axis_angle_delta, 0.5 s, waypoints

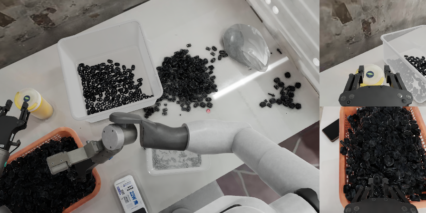R 335 227 132, 4 71 -70, 100 -5 0, 19. L 578 272 211, 79 -59 -19, -60 -80 0, 40. Camera 163 24 1016, 25 -14 -96, -49 -87 0

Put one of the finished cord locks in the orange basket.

right position: 0.1 0.1 -1.1; rotation: -0.67 -0.25 0.70 0.6; gripper: 3.4
left gripper: 4.0
